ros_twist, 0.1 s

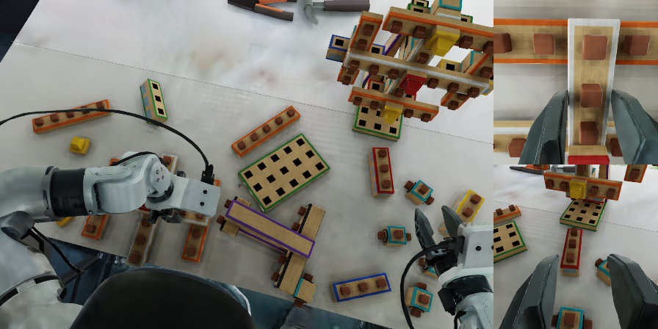R 296 -278 142, 90 29 -32, 30 -95 -1, 39. L 230 126 42, -2 -17 -99, -100 -2 3, 31. Camera 90 -33 687, 37 9 -92, 24 -97 0

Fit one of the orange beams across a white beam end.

right_twist: {linear: {x: 0.000, y: 0.000, z: 0.000}, angular: {x: 0.00, y: 0.00, z: 0.00}}
right_gripper: {position: 0.039}
left_twist: {linear: {x: 0.008, y: 0.003, z: 0.010}, angular: {x: 0.00, y: 0.00, z: 0.00}}
left_gripper: {position: 0.000}
